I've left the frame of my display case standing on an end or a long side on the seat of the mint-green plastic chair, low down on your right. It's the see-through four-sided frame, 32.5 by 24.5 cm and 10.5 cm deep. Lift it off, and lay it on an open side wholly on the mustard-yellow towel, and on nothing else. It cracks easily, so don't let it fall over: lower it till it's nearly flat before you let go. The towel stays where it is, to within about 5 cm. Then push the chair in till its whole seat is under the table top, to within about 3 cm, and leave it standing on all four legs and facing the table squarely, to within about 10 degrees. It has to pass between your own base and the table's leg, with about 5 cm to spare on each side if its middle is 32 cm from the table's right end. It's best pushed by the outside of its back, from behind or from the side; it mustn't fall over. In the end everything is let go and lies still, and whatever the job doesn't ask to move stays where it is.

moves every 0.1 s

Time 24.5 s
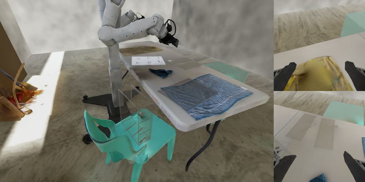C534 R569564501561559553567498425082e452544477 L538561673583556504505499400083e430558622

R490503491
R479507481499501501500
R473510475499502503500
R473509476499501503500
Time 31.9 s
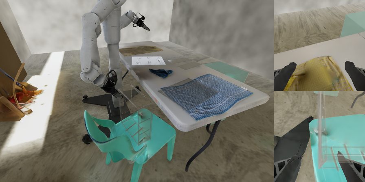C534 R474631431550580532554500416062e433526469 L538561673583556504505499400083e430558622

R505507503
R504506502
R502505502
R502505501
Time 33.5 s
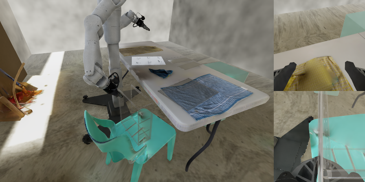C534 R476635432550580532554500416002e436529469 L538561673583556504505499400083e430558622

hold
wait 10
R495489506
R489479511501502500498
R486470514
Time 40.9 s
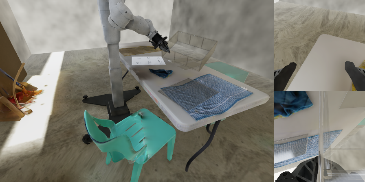C534 R565577500571564470564461566002e479514454 L471546728560556558570499429083e428557627

R507497525499492499498
R507497531499489500498
R506497538499487501498
R505495525500492499498
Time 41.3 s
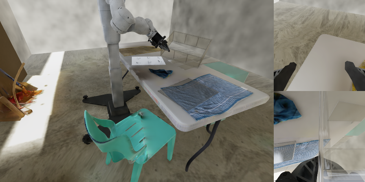C534 R567577511573564479554463576002e481519457 L471546728560556558570499429083e428557627

R504495526500493499498
R504496532499490500498
R504495539499487501498
R504494524500492499498
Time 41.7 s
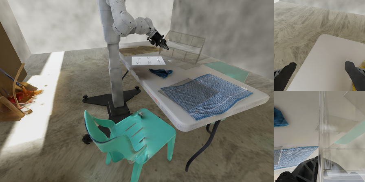C534 R567577523574566488544465583002e483524461 L470546728560556558570499429083e428557627

R503493525500493499498
R501494532499490500498
R500494540500487501498
R501493525500492500498
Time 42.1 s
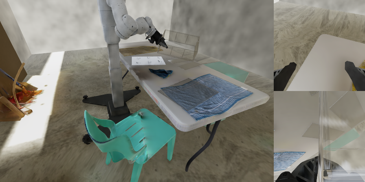C534 R567577535574567498533467589002e485529464 L470546728560556558570499429083e428557627

R499493525500493500498
R497493532499490501498
R497492539500488501498
R499492525500493500498
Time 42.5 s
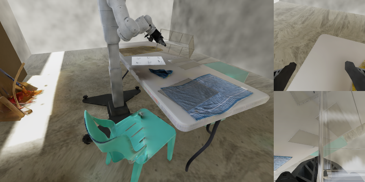C534 R565576545572569506522469593002e487532468 L470546728560556558570499429083e428557627

R497492524500493500498
R494492531499490501498
R492490538500488501498
R496491524500493500498
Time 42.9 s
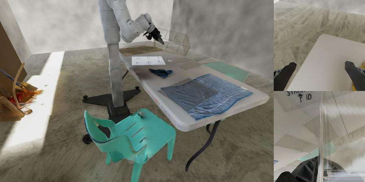C534 R563574556569571514511471595002e490536473 L470546728560556558570499429083e428557627

R495491524500493501498
R491491530499491502498
R489490537499489501498
R494492524500493500498
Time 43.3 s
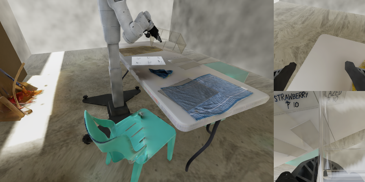C534 R558572568565573521499473596002e494539480 L470546728560556558570499429083e428557627

R492492523500494501498
R489490528498492501498
R485488537499489502498
R492491523499494501498
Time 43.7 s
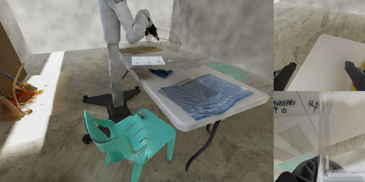C534 R553570579559576527489475596002e499542488 L470546728560556558570499429083e428557627

R492491521499495500498
R488491527498493501498
R482489535498491502498e550470515
R491490521498494500498e547466505
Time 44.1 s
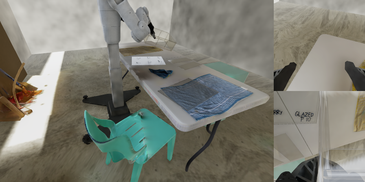C534 R546568589553579530481476595002e509537495 L470546728560556558570499429083e428557627

R497488517496494497498
R487491526497494500498
R485487531496492500498
R493488520498495499498
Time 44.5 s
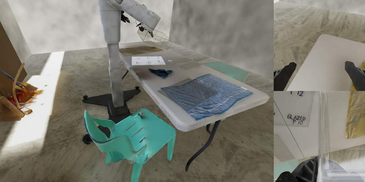C534 R541566598549582530474481595002e526521503 L470546728560556558570499429083e428557627

R493489520498495498498
R485492526497495500498e522467534
R481489533496493500498e522462542
R493489520498496498498
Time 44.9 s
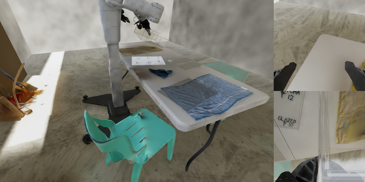C534 R534563607546584530468484593002e533510515 L470546728560556558570499429083e428557627

R491492519498497499498
R484494525496496501498e507476536
R480491531496494501498e506472542
R484490529496496499498
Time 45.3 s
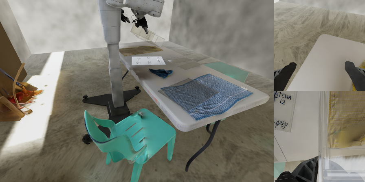C534 R527562617542587527463489592002e535502528 L470546728560556558570499429083e428557627

R482493528496496500498
R484495524496496501498
R488497520497498500498e496480528
R490497517497498500498e496478525
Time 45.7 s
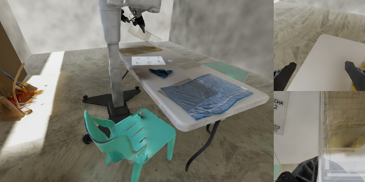C534 R520561625538589524460493591002e533497541 L470546728560556558570499429083e428557627

R492497515498498499498
R495497512498499499498
R496498508e497481512
R497498507499499500498e497476510
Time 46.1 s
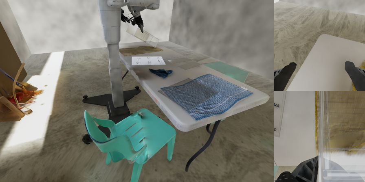C534 R517561629537590522459495591002e531491547 L470546728560556558570499429083e428557627

R500497507
R499499506
R497500505499499500498e496483509
R497500505e495477510
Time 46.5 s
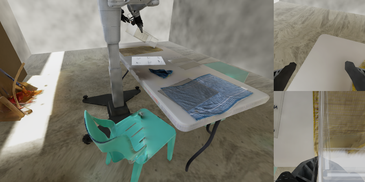C534 R515562631536591521458496591002e530486550 L470546728560556558570499429083e428557627

R500498505
R500499505
R499499503e496489506
R500499502e497489504
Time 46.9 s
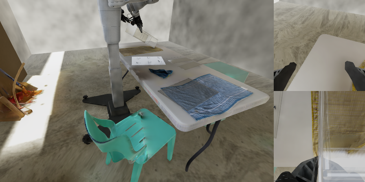C534 R514562632536591521458496591002e529482553 L470546728560556558570499429083e428557627

R503497501
R501498501
R501498501
R500498501
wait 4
R498507503
R495515505499500500498
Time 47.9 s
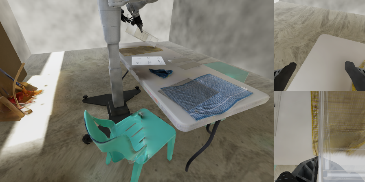C534 R514563634538590521457497590002e528481554 L470546728560556558570499429083e428557627

R493521505e492499515
R494521505499502500498e491498515
R499517502
R500516500
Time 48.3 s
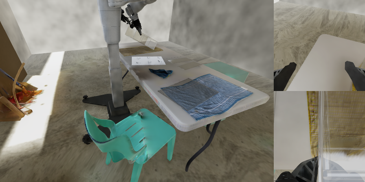C534 R512570635538590520459498591002e525482559 L470546728560556558570499429083e428557627

R495517497
R491517496
R487519493e495503507
R484522491e495504508
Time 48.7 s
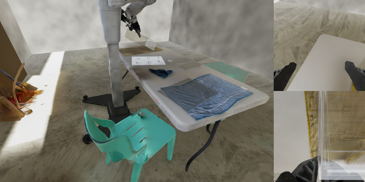C534 R509575635539590520459497591002e524484561 L470546728560556558570499429083e428557627

R484522490
R485522491
R485523491
R486523491
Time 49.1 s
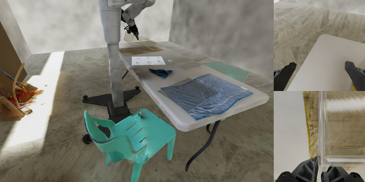C534 R504582633539590520459497591002e522487563 L470546728560556558570499429083e428557627

R486524491498499501498
R487524491
R491516493
R493514494
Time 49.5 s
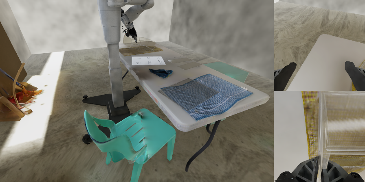C534 R501589631539590520458497591002e521491565 L470546728560556558570499429083e428557627

R493515495
R492516494e497517501
R495511495e499515499
R495510495498501501498
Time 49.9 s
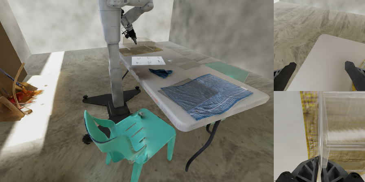C534 R499592630539590520458498591002e520495565 L470546728560556558570499429083e428557627

R495509495
R496510495
R496510494
R496510495
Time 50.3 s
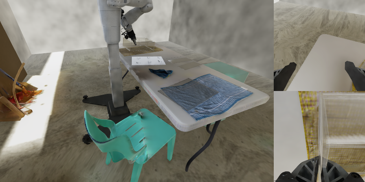C534 R498595630539590520459498591002e519497566 L470546728560556558570499429083e428557627

R496509495
R497508495e500510497
R498506495e501509497
R498505495
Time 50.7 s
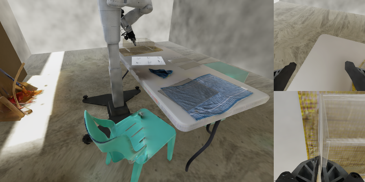C534 R497596630539590520458498591002e519499566 L470546728560556558570499429083e428557627

R498504496
R498504496
R499503496
R499503496
R499503496
R499502497
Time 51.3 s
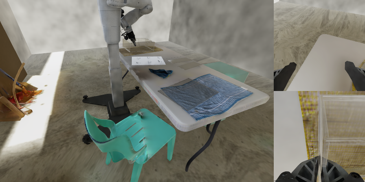C534 R497597629539590519459499591002e519499566 L470546728560556558570499429083e428557627

R500501498
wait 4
R500502500
R499504499
R499505500
R499504501
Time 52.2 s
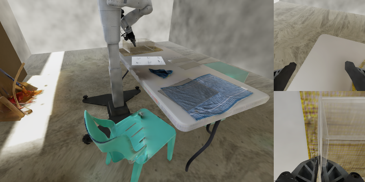C534 R497598628538591518459499591003e519500565 L470546728560556558570499429083e428557627

R499504502
R500504502
R500504502
R499504501e499509498
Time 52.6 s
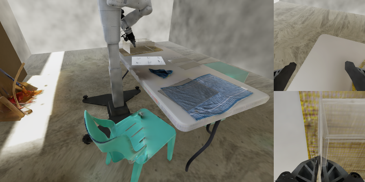C534 R496600628539591518459500591002e518501566 L470546728560556558570499429083e428557627

R499504502e500509497
R499504502
R500500500
hold
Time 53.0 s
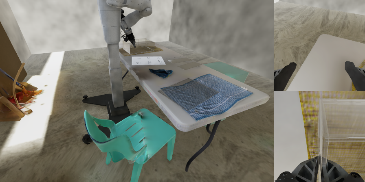C534 R496601628539590518459499591002e518503565 L470546728560556558570499429083e428557627

hold
hold
hold
R500500501500500500529
R500500501500500500528
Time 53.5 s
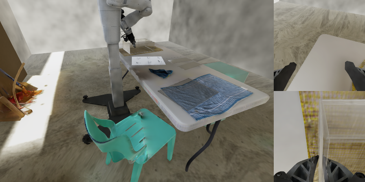C534 R496601627538591518459499591018e519503565 L470546728560556558570499429083e428557627

R500500501500500500520
hold
hold
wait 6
R499495500
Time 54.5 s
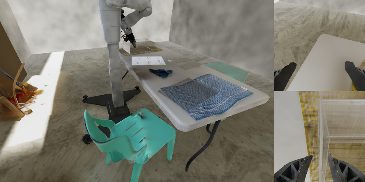C534 R496601627538591518459499591030e519503565 L470546728560556558570499429083e428557627

R498491499
R497483499500500500507
R497478498500500499507
R496472499
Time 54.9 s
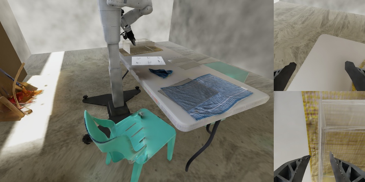C534 R494594627539590518459500591036e520499565 L470546728560556558570499429083e428557627

R495469498
R500473493501501503500
R506480487502501505500
R511487478502502506500e520481474
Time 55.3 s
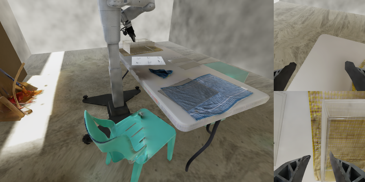C534 R494585623534592518460497592036e524494559 L470546728560556558570499429083e428557627

R512491474502502507500e521481468
R518495470502503507505
R517500466502504508505
R511500476502503506500
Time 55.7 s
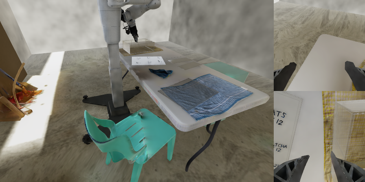C534 R500583612525595520465490593041e533490543 L470546728560556558570499429083e428557627

R510502475501503506500
R513504470502503507500
R514505469501504506500
R513505469501504506505
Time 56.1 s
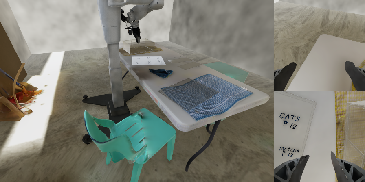C534 R505584601517596522470484594042e536490527 L470546728560556558570499429083e428557627

R513506468502504507505
R514507465501505507500
R513507465501505507500
R513507465501506507500
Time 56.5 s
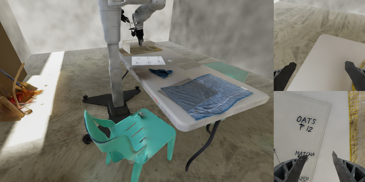C534 R511587588509597523478479595045e536490508 L470546728560556558570499429083e428557627

R512507464501506507500
R507504478500504504500e491505469
R507504477500505503505e489506470
R507506472501505505505
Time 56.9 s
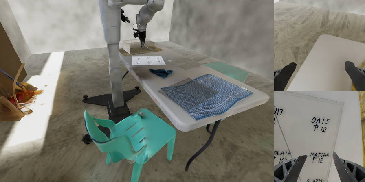C534 R514589579504597523484478596047e532491494 L470546728560556558570499429083e428557627

R510508464500506506500
R507504478500504504500
R507504478500505503500
R506505470501506504500
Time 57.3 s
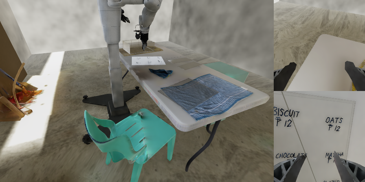C534 R517591566498597524493476597050e525491481 L470546728560556558570499429083e428557627

R507507463500508504500e472503463
R505504478500505503500e482504477
R503504478500505503505
R504504470500507503505
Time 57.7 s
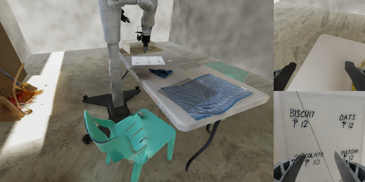C534 R519593557496597524500476597052e518491471 L470546728560556558570499429083e428557627

R504506463499508504500
R503503478499505502500
R502503477499505501500
R500503469499507502500
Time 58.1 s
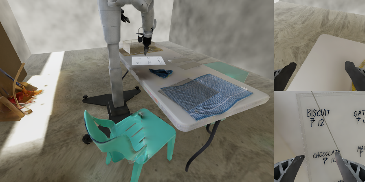C534 R520595543494597523511478597054e508491462 L470546728560556558570499429083e428557627

R499504463499508503500
R500502478499505501500
R499502477499506501500
R497502470499507501500
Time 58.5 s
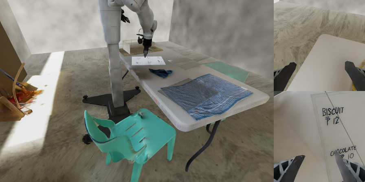C534 R519596532494597522520480596054e497491455 L470546728560556558570499429083e428557627

R496504463498509501500
R497502478498506501500
R495501478498505501500
R494501470498507500500
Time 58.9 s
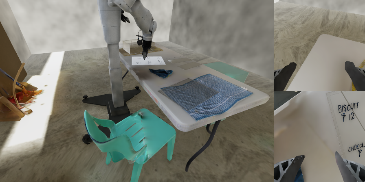C534 R518597522494598520527482595054e487491451 L470546728560556558570499429083e428557627

R493502464498509500500
R495501479499506500500e481493496
R495500478498506500500e484490497
R491501470497507500500
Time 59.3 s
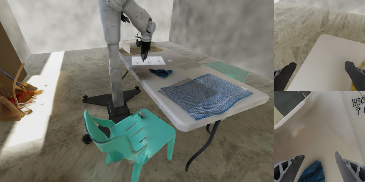C534 R516597509496598517537486592054e475488448 L470546728560556558570499429083e428557627

R489502464496509499500
R493500479498505499500
R492500480498505499500
R490500472497508498500
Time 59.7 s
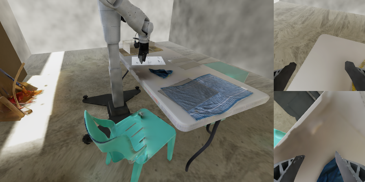C534 R513598499499599514544488589054e466486448 L470546728560556558570499429083e428557627

R487501465496510499500
R491501479498506499500e486489502
R491501479498505498500e487487502
R488501471496507498500
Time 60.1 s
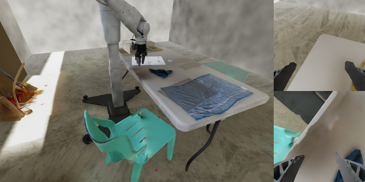C534 R509598489503599510552490585054e457481448 L470546728560556558570499429083e428557627

R484501466495509498500
R490501479497506498500
R488502479497506498500
R486502473495508497500
